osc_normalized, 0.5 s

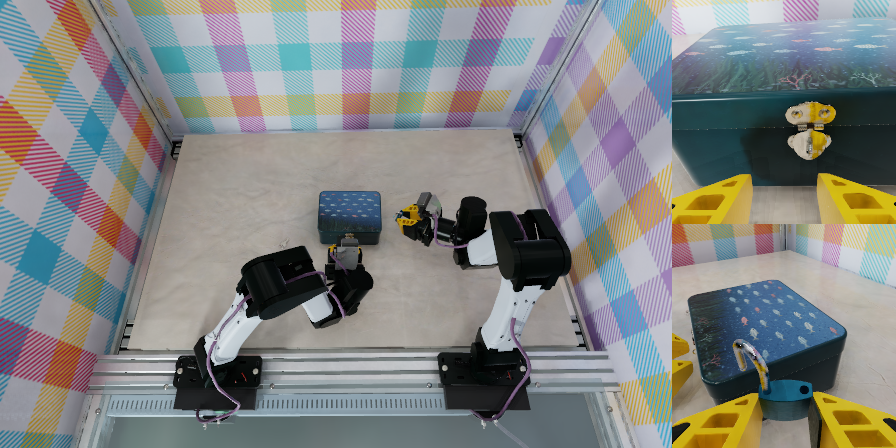R 366 -148 96, 46 87 -19, 88 -47 -1, 24. L 311 7 33, 98 0 -21, -1 -100 -4, 33. Camera -165 9 966, 51 2 -86, -1 -100 -3

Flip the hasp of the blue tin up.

[0.000, 0.000, 0.000, 0.000, 0.000, 0.000, 0.84, 0.053, 0.000, -0.013, 0.001, 0.003, 0.008, 0.31]
